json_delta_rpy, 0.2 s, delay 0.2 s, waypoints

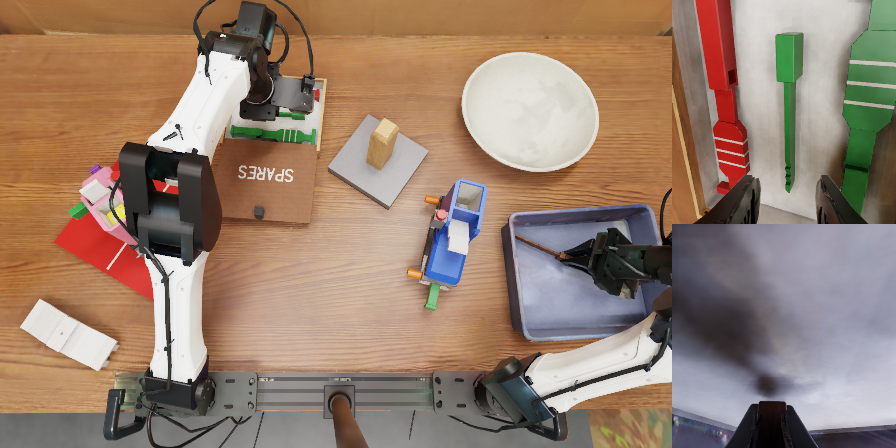R 236 -426 24, 23 46 -85, -90 44 -1, 11. L 534 148 79, 30 -5 -95, -95 6 -30, 24. Camera 55 23 816, 30 -1 -95, 0 -100 1

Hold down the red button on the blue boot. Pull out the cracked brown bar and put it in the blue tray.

{"right": {"position": {"x": 0.2, "y": -0.1, "z": 0.5}, "rotation": {"roll": 0.0, "pitch": 0.1, "yaw": 0.8}, "grip": 0.00}, "left": {"position": {"x": 6.0, "y": 0.0, "z": -12.0}, "rotation": {"roll": 0.1, "pitch": 0.4, "yaw": 0.5}, "grip": 0.24}}
